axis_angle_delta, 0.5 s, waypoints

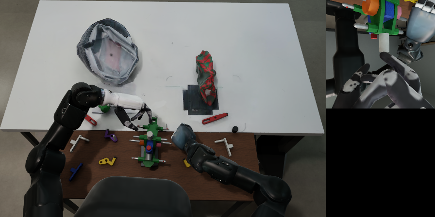R 486 -109 33, 0 1 -100, 56 83 1, 21, tips -74 90 151, -80 134 160, -83 101 130, -110 121 131, -96 103 84. L 454 43 218, -77 -54 -35, 55 -83 8, 42, tips 66 92 155, 70 153 161, 74 111 130, 101 133 132, 88 112 84. Camera 28 -40 1102, 49 2 -87, 5 -100 1

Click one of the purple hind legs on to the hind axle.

right position: 0.0 0.0 0.1; rotation: -0.77 -0.64 0.01 0.2; gripper: 0.0; index: 0.0 0.0 0.0
left position: 0.4 -0.2 -2.3; rotation: -0.04 0.25 0.97 5.8; gripper: 4.1; thumb: 0.0 0.1 0.0; index: 0.0 -0.1 0.0; middle: 0.0 0.0 0.0
